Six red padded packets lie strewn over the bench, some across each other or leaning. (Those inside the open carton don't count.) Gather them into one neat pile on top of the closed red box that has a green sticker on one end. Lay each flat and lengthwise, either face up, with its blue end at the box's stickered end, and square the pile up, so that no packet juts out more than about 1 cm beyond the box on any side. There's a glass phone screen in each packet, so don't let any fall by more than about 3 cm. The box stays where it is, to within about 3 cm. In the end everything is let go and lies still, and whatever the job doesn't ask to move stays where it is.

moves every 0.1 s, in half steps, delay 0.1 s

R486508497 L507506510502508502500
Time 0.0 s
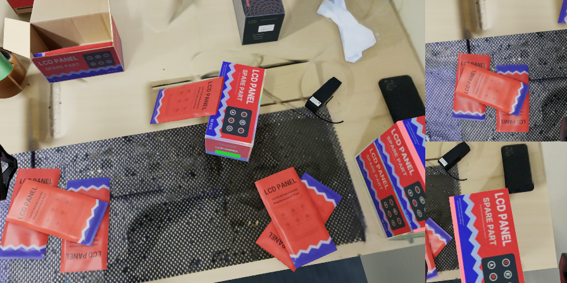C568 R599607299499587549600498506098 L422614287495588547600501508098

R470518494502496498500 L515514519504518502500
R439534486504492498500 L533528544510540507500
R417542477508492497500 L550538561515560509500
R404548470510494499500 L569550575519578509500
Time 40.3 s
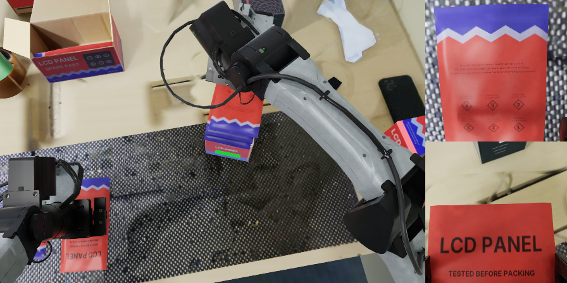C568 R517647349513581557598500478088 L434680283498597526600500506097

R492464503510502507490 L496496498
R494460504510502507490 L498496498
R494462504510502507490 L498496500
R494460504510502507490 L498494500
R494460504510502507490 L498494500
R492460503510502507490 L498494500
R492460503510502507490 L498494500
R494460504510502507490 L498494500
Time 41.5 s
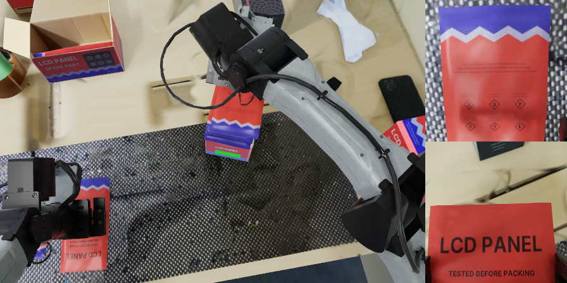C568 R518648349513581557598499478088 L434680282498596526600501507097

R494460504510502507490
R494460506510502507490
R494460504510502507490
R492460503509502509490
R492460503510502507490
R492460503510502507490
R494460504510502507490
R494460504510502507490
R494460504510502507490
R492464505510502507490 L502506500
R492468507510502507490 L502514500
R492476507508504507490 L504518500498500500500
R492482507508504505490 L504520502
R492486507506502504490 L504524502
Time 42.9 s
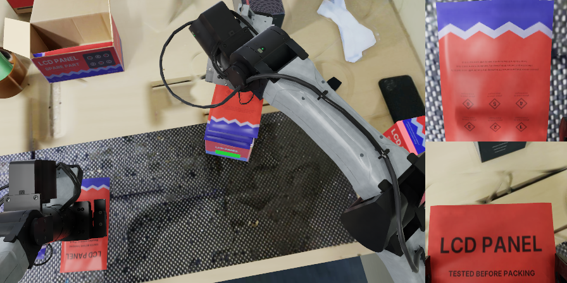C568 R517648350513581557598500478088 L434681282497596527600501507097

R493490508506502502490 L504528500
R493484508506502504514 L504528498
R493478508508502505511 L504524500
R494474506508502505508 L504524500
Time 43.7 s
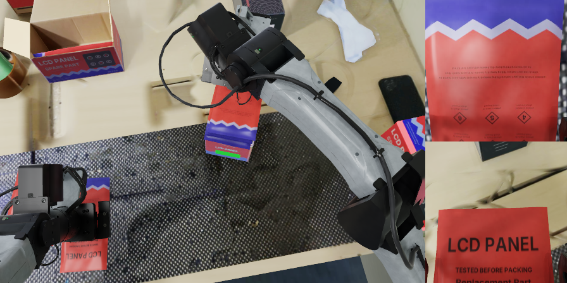C568 R517649350513581557598500478097 L434686282497596527600501507097

R505392490517502511500 L502512502
R513374479517502511500 L502510500
R518358469519502513500 L502510500
R518366469521502513500 L502510500
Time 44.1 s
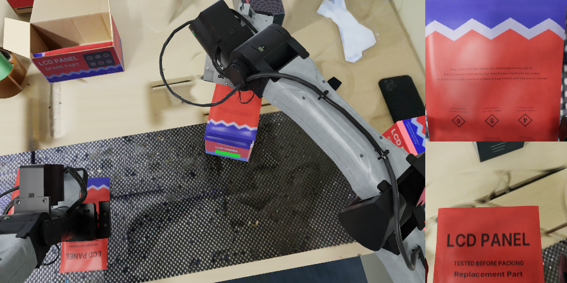C568 R518645349513581557598500478097 L434687282497596526600501507097

R518388469517502511500 L502510502
R509422479514502507500 L502510502
R503448486510502505500 L502508500
R501458488510502505500 L502506502
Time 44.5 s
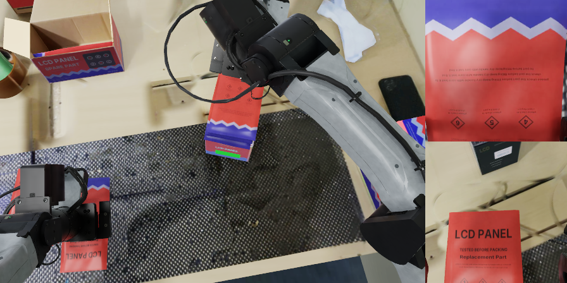C568 R520635346510579561597505478097 L434687282497597526600501508097

R499458488510502505500 L502506500
R499454488510502505500 L502506502
R499446490512502505500 L502506502
R499446490512502505500 L502506502
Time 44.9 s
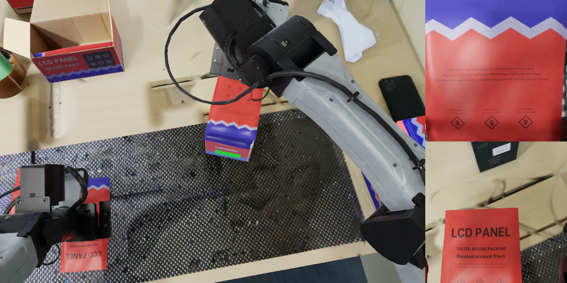C568 R521636346511579560597503477097 L434688282497597526600501508097

R497446490512502507500 L502504502
R497446490512502507500 L502504502
R497446490512502507500
R497446490512500507500
R497446490512500505500
R497446490512500505500
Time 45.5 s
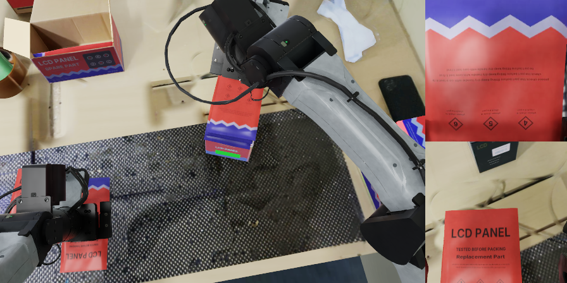C568 R521636346511579560597504477097 L434688282498597525600501507097

R497446490512500505500
R497446490512500505500
R499446490512500505500
R499448492510500507500
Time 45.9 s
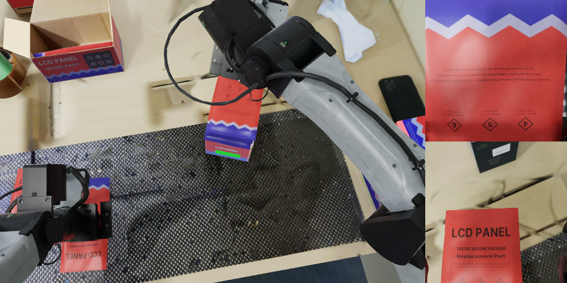C568 R520635346511579560597503477097 L434688282498597525600501507097

R502454494510502507500
R502466498508502505500
R502472498506502504500
R502472498506502504500
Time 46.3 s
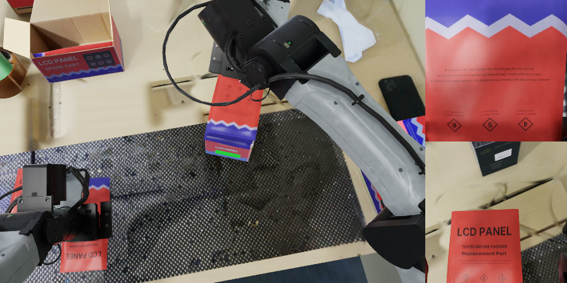C568 R520633345510578562597505478097 L434688282498597525600501507097

R502472498506502504500
R502472498506502504500
R502472498506502504500
R502472498506502504500
R500474498506502504500 L500498502500498500471
R500476498 L500498502500500500471
R500484498 L500498502500500500480
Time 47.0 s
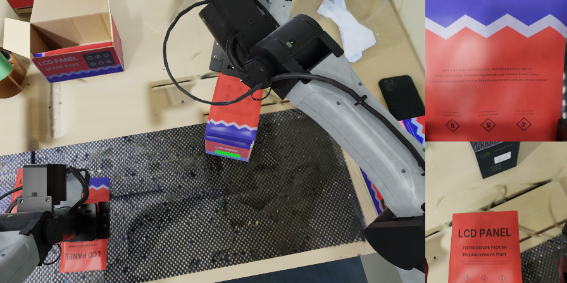C568 R520631345510577563597506477097 L434688282498597525600501507089

R498492498 L500498502500500498482
R498496498 L500498502500500498483
R498496498 L500498502500500498483
R498496500
R498496500
R498496500
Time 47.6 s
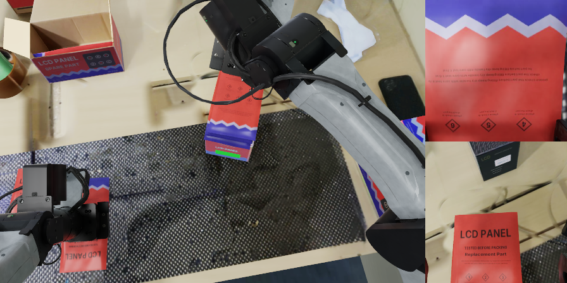C568 R520630345510576564597507477097 L434688282497597525600501507087

L499486514506500500490
L498474524512500501490
L514448527514516501490
L528426526516532499490
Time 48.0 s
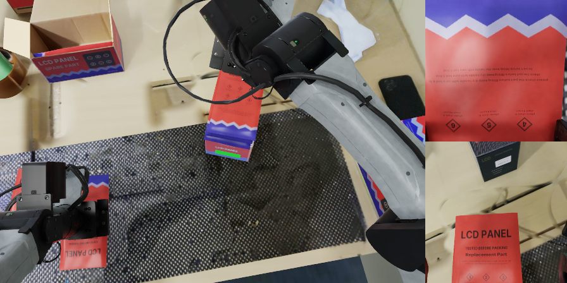C568 R520629345510576564597507477097 L434687284497597526600501507087

L551424521514558499490
L569436516512578497490
L582458503508592497490
L584466497506598496490
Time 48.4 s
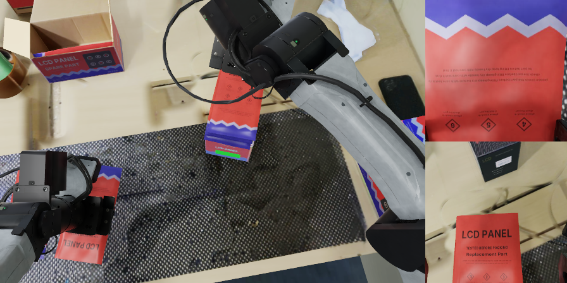C568 R520629345510576564597507477097 L441678286505596529598500482087

L586470498506600496490
L588472500506602496490
L588480498504602496490
L587484494502602496490
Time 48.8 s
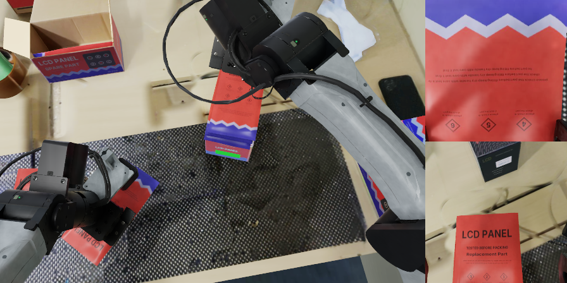C568 R520629345510576564597507477097 L454674286519596523578500438087

L587486492502602494490
L587488492502602494490
L589492492502602494490
L589496490502602494490
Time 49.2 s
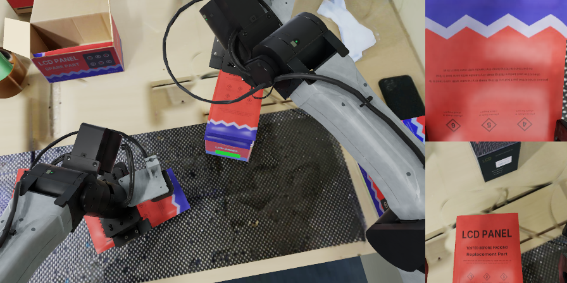C568 R520629345510576564597507477097 L467673285527596509539498408087

L585510489504596496490
L579522487504590496490
L557544486502562500490
L537558486504536502490
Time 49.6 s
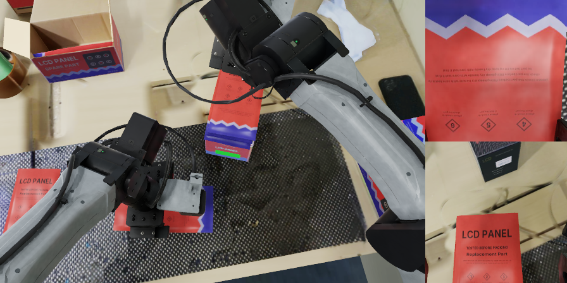C568 R520629345510576564597507477097 L479676284527596497493498400088

L521552489504518502490
L503548478498510504490
L494536474494506506490
L491524477494504504490
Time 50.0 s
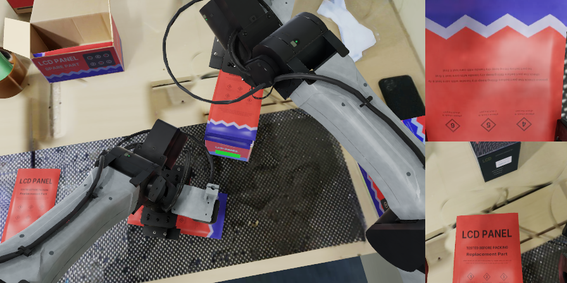C568 R520629345510576564597507477097 L484682285527596497483502401088

L493516480496504504490
L493514480496504502490
L495514480496504502490
L495514480494504502490
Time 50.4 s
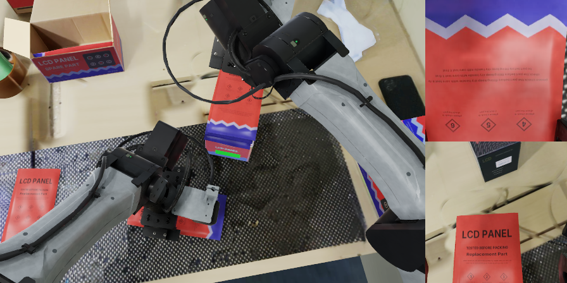C568 R520629345510576564597507477097 L484683285526597497483502402088

L495514480494504502490
L495514480496504502490
L495514480496504502490
L495512480496504502490
L493512480494504502490
L493512480494504502490
L493512480494504502490
L493512480494504502490
L493512480494504502490
L495512482
L497508486
L501504492
L501504492
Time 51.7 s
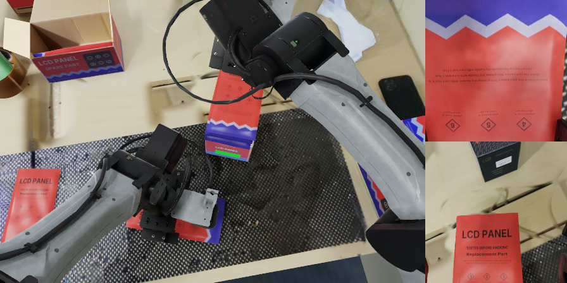C568 R520629345510576564597507477097 L483684284525597495481500402088

L500502494
L500502494
L500502494
L502502494
L502502494
L500502494
L501508492
L499514490496500502490
L499518490494500502490
L499518492494500502490
L499518492494500502490
L499516492494500502490
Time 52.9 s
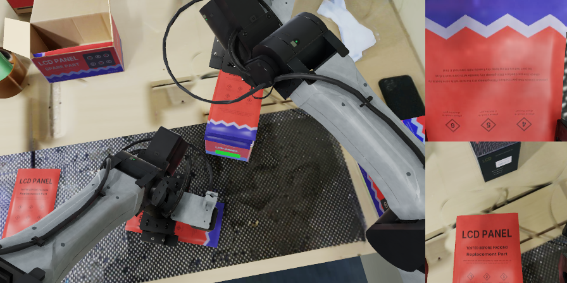C568 R520629345510576564597507477097 L482686282524597493481497402088

L501512492494500502514
L500508494496500500511
L502504496498500500508
hold
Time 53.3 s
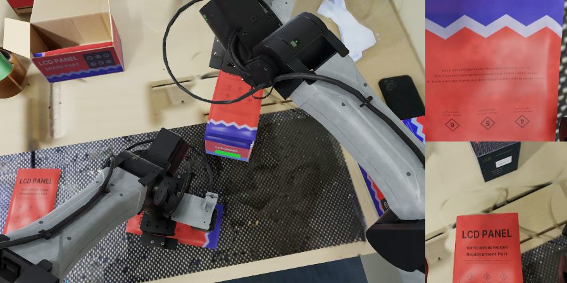C568 R520629345510576564597507477097 L482688282523597491481495402097

L502502498
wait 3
R496504494498494500500 L506486504504500496500
R493504486498490500500 L509470509510500493500
R479514459496474496500 L505436522517494489500
R466506430494458496500 L500402534523486483500
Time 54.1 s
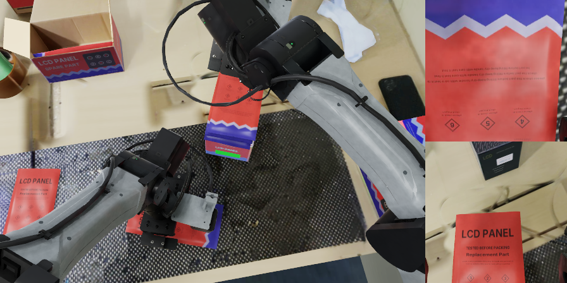C568 R519633345509577563597506478097 L482687282523597491481496402097

R449494391494434496500 L456396531521458479500
R438490368496416494500 L410408526514432477500
R433502351495404490500 L375434508503414478500
R430516347495398486500 L368458490497412478500
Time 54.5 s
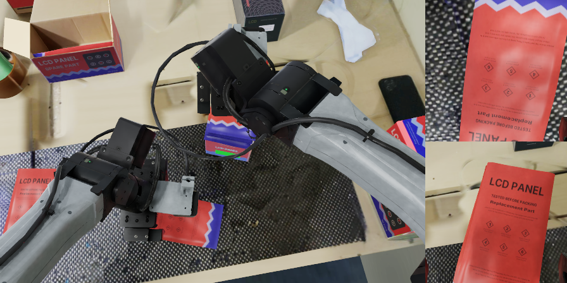C568 R510636329492578561600504508097 L473674286531595507503506400097

R428528347495396482500 L373470486500412476500
R428532347497396482500 L375472486504412474500
R430536349501394484500 L379474488506416474500
R431538351503394488500 L382474488508418474500
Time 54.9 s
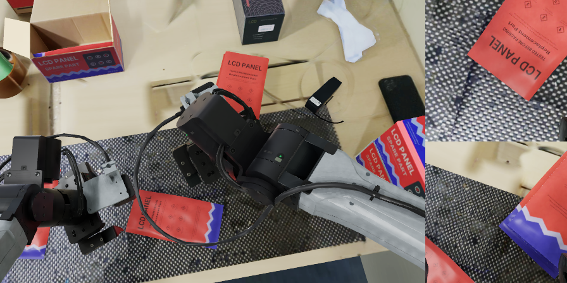C568 R497642306470582549583497556097 L449671285533592523550503414097

R439558362503398492500 L382476490512418477500
R444578372502400494500 L380476492515418479500
R464602405498418498500 L376480496517416481500
R478620434494432500500 L372486496519414483500
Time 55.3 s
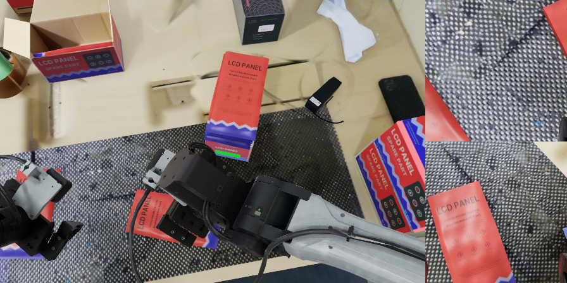C568 R485653287453583532547493588097 L426669283526587541584501446097

R496626466490452499500 L384502497519418487500
R511628481486466495500 L396516497517422489500
R517598489488478497500 L444542498509446491500
R518566499490486499500 L480562499501464492500
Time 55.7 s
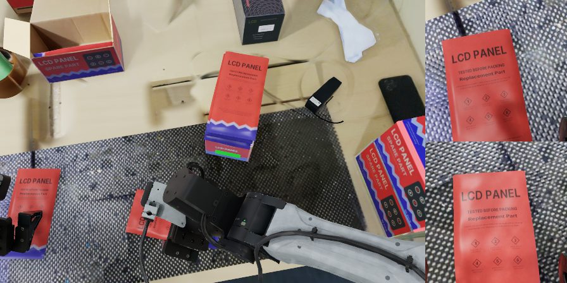C568 R482670282447582519526495596097 L406670285506581558599503485097

R516538497492490499500 L502564494492478493500
R514526495494492500500 L504548494492484495500
R514522495494494500500 L500522496496488498500
R516522495494494498500 L496510496498490500500
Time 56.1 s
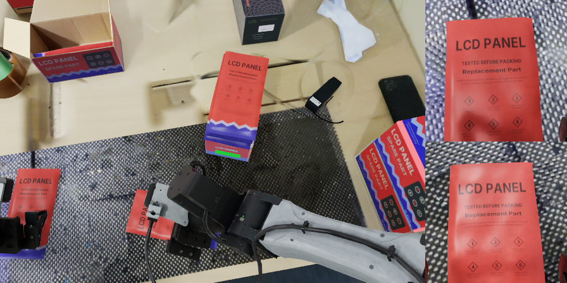C568 R482673283445582516523497597097 L405679285503582558600500495097

R516524495494496498500 L496502498498492500500
R516522497494496498500 L496502498
R518524497494496498500
R516522497496496498500
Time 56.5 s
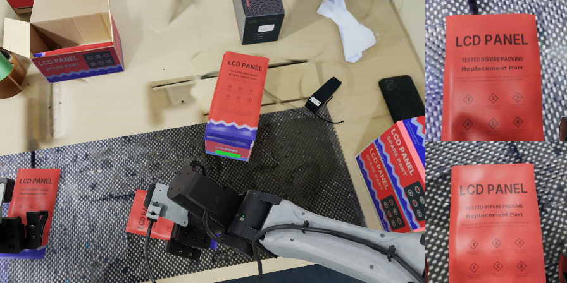C568 R482673282445582515523497597097 L405680285502582557600500497097

R518524497496496498500
R518524497496496498500
R518524497494496498500
R518522497494496498500
R516522497496496498500
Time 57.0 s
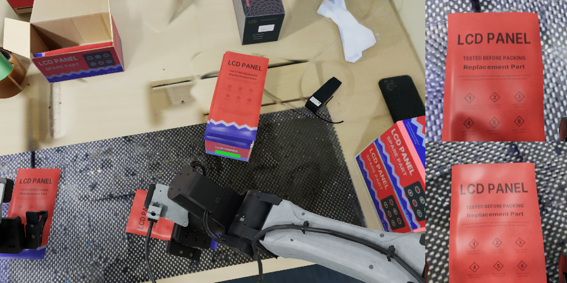C568 R482673282445582515523497597097 L405680284501583556600500498097

R516522497496496498500
R516522497496496498500
R516522497496496498500
R516522497496496498500 L500496502
R516522497496496498500 L500496502
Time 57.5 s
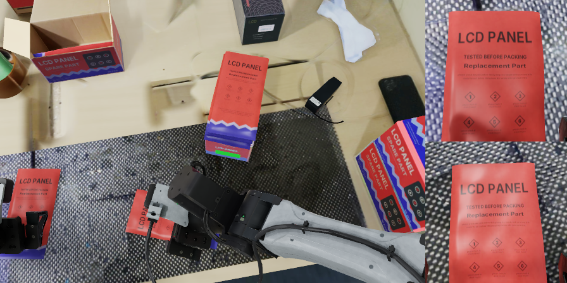C568 R482674282445582515522497597097 L404680284501583556600500499097

R514518499
R508510499
R504504498 L500496502
hold
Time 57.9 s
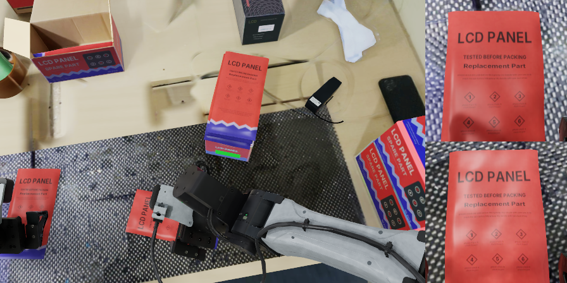C568 R484676282446583513521498598097 L405680284501583556600500499097

hold
hold
hold
hold
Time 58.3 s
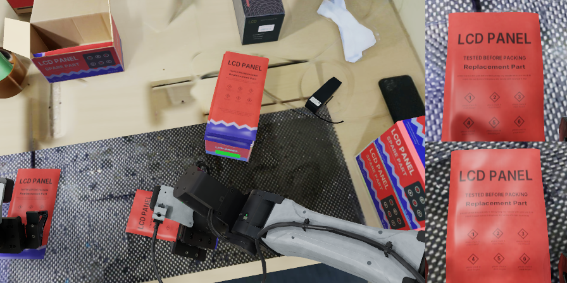C568 R484676282446583513521499598097 L405680284501582557600500499097

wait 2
R498506504 L500506500
R495514508 L502512500
R497522508500500498500 L504518498500502500500
R498526506 L508526497
R498522504 L508528497
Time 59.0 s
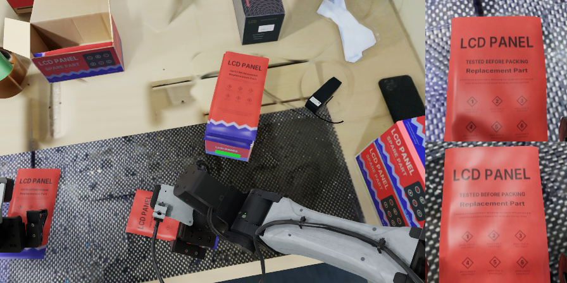C568 R483678283446583513521499598097 L404680285499581558600502499097

R498516502 L510532495496500496500
R500516500 L508534493494500494500
R500518500 L507534490494500494500
R500520500 L507532492494500496500
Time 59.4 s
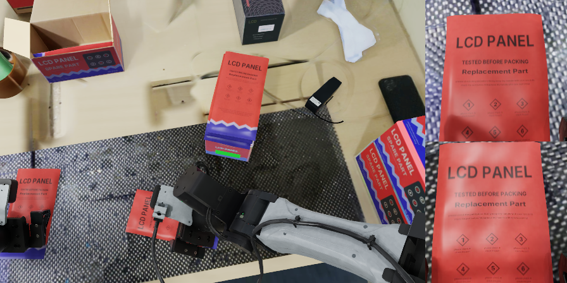C568 R483681283445583513521498598097 L405683286499581559600503498097

R500520500 L507530492496500496500
R500514500 L505530492494500496500
R500508498 L505530492494500494500
R502504500 L507524492494500494500
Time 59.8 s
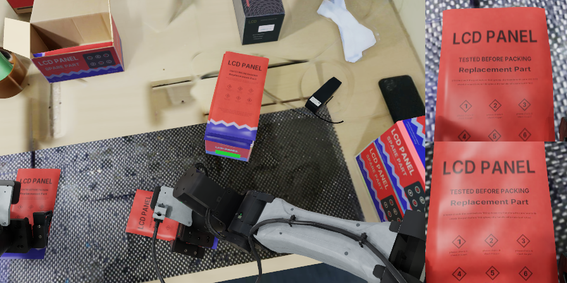C568 R483683283446583513521499598097 L404685286499581559600503498097

R500504500 L507520492494500496500
L504516494496500496500
L504516494496500496500
L507516492496500496500
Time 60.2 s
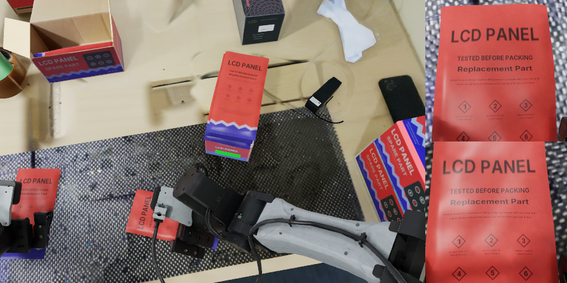C568 R483683283446583513521499598097 L404686286499581559600503498097

L507516492494500496500
L507516492494500496500
L504514494496500496500
L504514494496500496500
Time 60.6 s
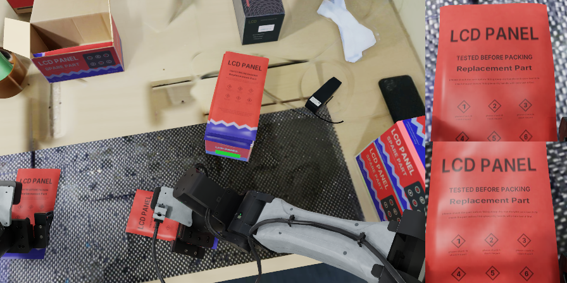C568 R483683283446583513521499598097 L405686286499581559600503498097

L505514492494500496500
L504514494494500496500
L504514494496500496500
L504514494496500496500
L505514492494500496500
L504514494496500496500
L504514494496500496500
L505516492494500496500
L505516492494500496500
L504514494496500496500
L504514494496500496500
L504514494496500496500
L505514492494500496500
L505514492494500496500
L504512494
L504512494
L504512494
R500500500500500498471 L504512494
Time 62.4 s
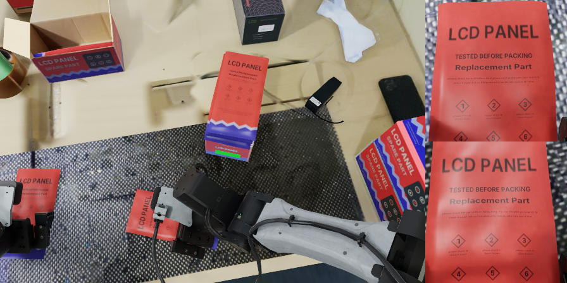C568 R483683283446583513521499598097 L405686286499581559600502498097

R500500500500500498471 L506514494
R500500500500500500480 L506516494
R500500500500500500480 L504514496
R494484504502498502481 L502510498
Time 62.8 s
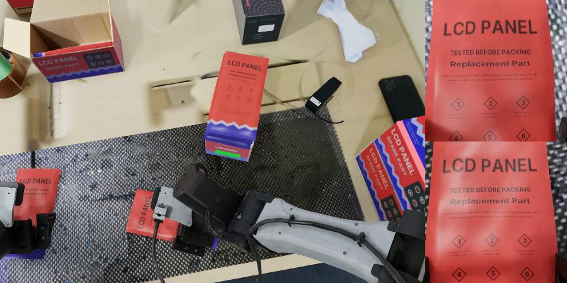C568 R483683283446583513521499598088 L405687285500582558600501498097

R488468507504500506490 L502508498
R481426513507500510490 L502508496
R475384518509500515490 L502508496
R480336527509508517490 L502506498
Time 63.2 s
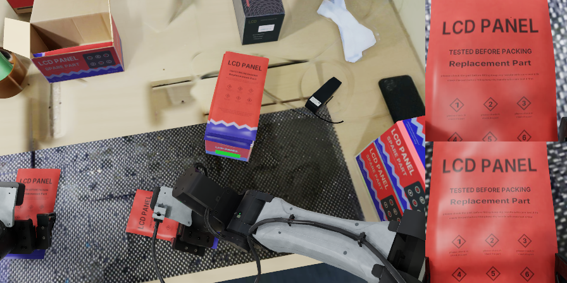C568 R483683283447584512521499598088 L405688285500582558600501498097

R484292535513516519490 L502504498
R496270560515536523490 L502504498
R509272579515554523490 L500504498
R534308594511576517490 L502504498
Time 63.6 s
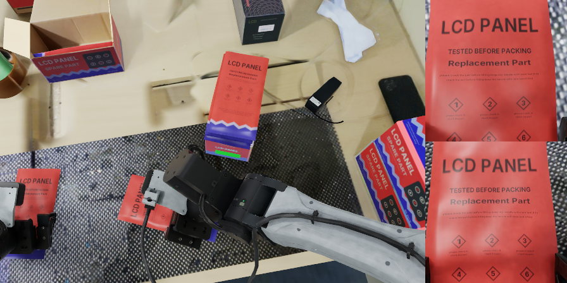C568 R483662287449584517528497596088 L405688285500582558600501498097

R551340606509590515490 L500504498
R561370610509598515490 L502504498
R567384613509602515490 L502504498
R569404613509604515490 L502504498
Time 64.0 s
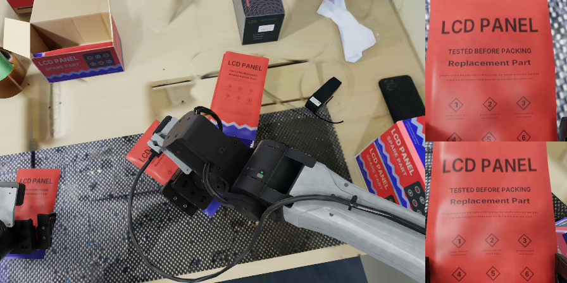C568 R490645301461584538563494577088 L405688285500582558600501498097

R567426613509606513490 L500504498
R569452609507604510490 L500504498
R567460605507600510490 L502504498
R560458592511588513490 L500504498
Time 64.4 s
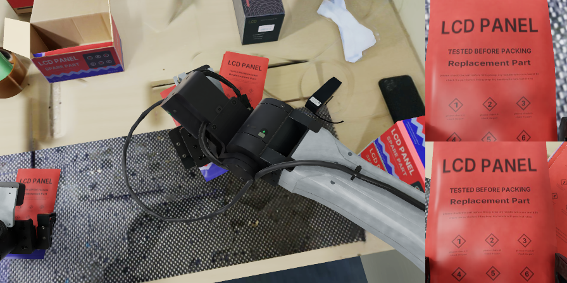C568 R500638316485584552592493538088 L405688285500582558600501498097

R553454580515578515490 L500504498
R548458569517568517490 L500504498
R544462563519564519490 L500504498
R541472555517554517490 L500504498
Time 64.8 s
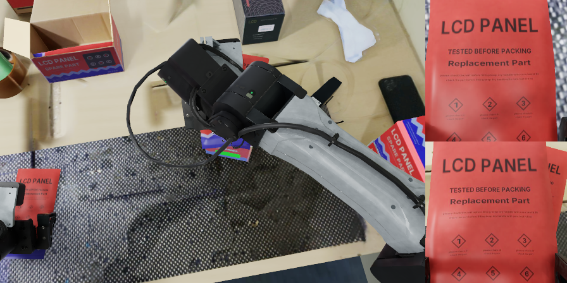C568 R507637327503583556600494503088 L405688285500582558600501498097

R537478544515546513490 L500504498
R530488534511536511490 L500504498
R526498528507528508490 L500504498
R521506519504520504490 L500504498
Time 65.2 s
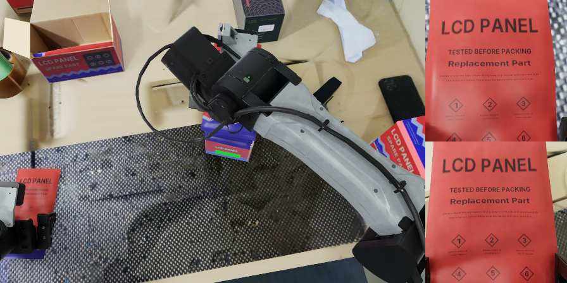C568 R510640333511581557599498483088 L405688285500582558600501498097

R517510515502514502490 L502504496
R513508511502510500490 L500504496
R514506507500506500490 L502504496
R512502507502506502490 L500504496
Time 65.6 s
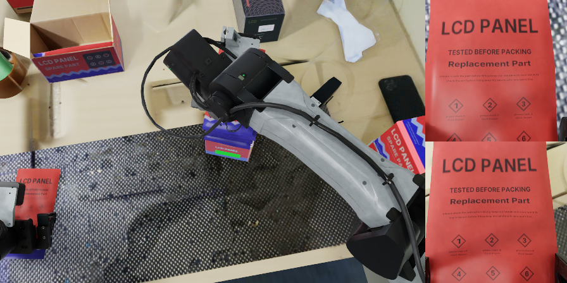C568 R511644335514582555598497479088 L405688285500582558600501498097

R512502507 L500504496
R512498503 L502504496
R512492501 L502504496
R512486503 L500504496
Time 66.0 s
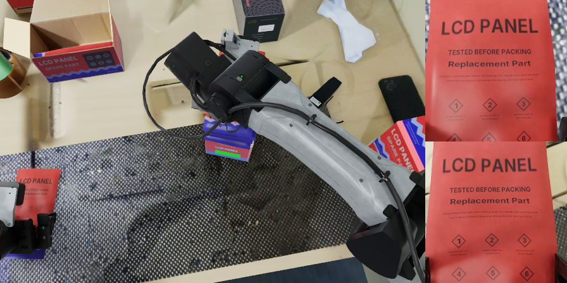C568 R511647335514583554598497479088 L405688285500582558600501498097

R512482503 L500504496
R510480503502504502490 L500504496
R510478503502506502490 L502504496
R510478505504506502490 L502504498
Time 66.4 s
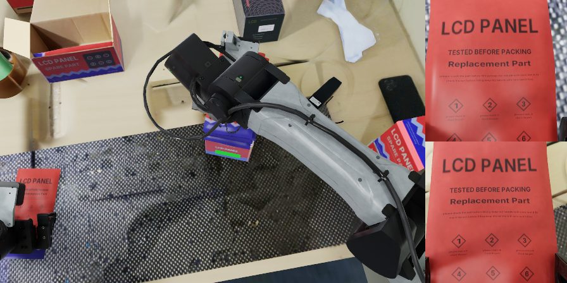C568 R512647335515583553598496479088 L405688285500582558600501498097

R508476507506506504490 L502504498
R508474507506504504490 L500504496
R508474507506506504490 L500504496
R508474507506506504490 L502504496
R508474507506504506490 L502504498
R508474507506506506490 L500504496
R508474507506506504490 L500504496
